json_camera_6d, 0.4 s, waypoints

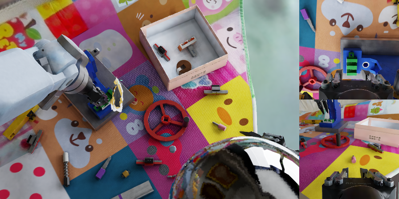R 252 106 1142, -74 -32 59, 58 -75 32, 28. L -131 -11 1096, 21 20 96, -67 -68 29, 46. Camera 1113, 0 -39 -92
{"right": {"position": [0.252, 0.106, 1.142], "rotation": [-0.349, -0.576, -0.740, 0.575, -0.754, 0.316], "gripper": 0.028}, "left": {"position": [-0.131, -0.011, 1.096], "rotation": [-0.711, 0.703, 0.012, -0.671, -0.683, 0.290], "gripper": 0.046}}

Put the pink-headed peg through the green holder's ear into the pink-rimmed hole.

{"right": {"position": [0.237, 0.094, 1.144], "rotation": [-0.348, -0.583, -0.734, 0.582, -0.748, 0.318], "gripper": 0.029}, "left": {"position": [-0.131, -0.011, 1.096], "rotation": [-0.712, 0.703, 0.012, -0.670, -0.684, 0.288], "gripper": 0.047}}
